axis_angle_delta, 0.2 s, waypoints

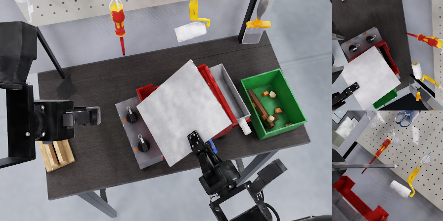R 357 -81 222, 96 26 4, 19 -60 -78, 5. L 389 127 416, 31 -44 -84, -38 -87 32, 39. Camera 142 44 953, 38 -10 -92, -25 -97 0

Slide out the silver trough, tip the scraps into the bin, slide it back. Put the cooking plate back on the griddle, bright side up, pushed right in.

right position: 0.3 -0.8 -1.3; rotation: 0.97 0.21 -0.12 8.9; gripper: 0.0
left position: -0.1 0.1 -0.2; rotation: 0.55 0.77 -0.32 0.3; gripper: 4.0
